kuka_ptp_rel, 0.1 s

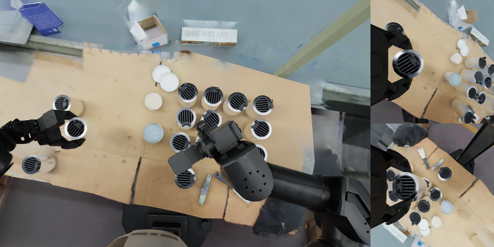R joints -74 -55 74 -134 16 42 100, 362 -166 256, 0 0 -100, 83 56 0, 83. L joints -72 83 -85 -117 41 43 -41, 397 314 140, 15 -37 -92, -92 -39 1, 81. Camera 341 -89 980, 11 0 -99, 4 -100 0

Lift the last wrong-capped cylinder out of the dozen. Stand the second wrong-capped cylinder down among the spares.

R: PTP_REL {A1 -2.61, A2 3.40, A3 3.77, A4 -1.67, A5 0.10, A6 5.32, A7 -0.58}
R: GRIP(62.4)
L: PTP_REL {A1 -0.16, A2 0.11, A3 0.97, A4 2.58, A5 4.92, A6 2.06, A7 3.89}
L: GRIP(62.4)
